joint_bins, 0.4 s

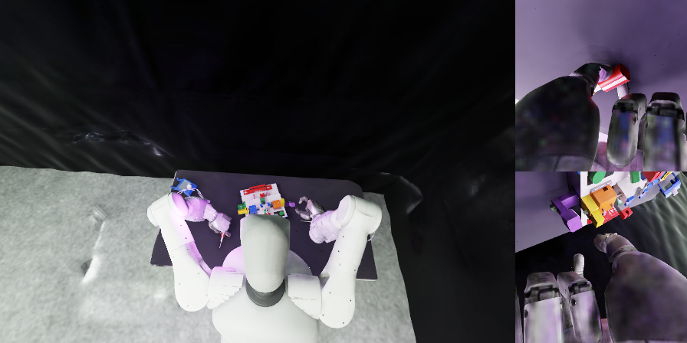R joints 128 -16 -88 114 27 -60 40, 461 -169 151, 37 60 -71, -86 51 -2, 26, tips -39 -77 199, -35 -109 197, -18 -75 99, 1 -78 91, 19 -87 80. L joints 113 -33 -77 88 -134 -48 20, 320 225 12, 0 0 -100, -8 -100 0, 16, tips -40 83 194, -40 108 195, -17 75 101, 3 76 93, 21 82 84. Camera -86 36 1324, 53 2 -85, 8 -100 2

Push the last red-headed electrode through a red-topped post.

128 128 128 128 128 128 128 73 128 128 128 128 128 128 128 128 128 128 128 128 128 128 128 146 125 123 141 134 130 136 32 128 128 128 128 128 128 128 128 128 128 128 128 128 128 128
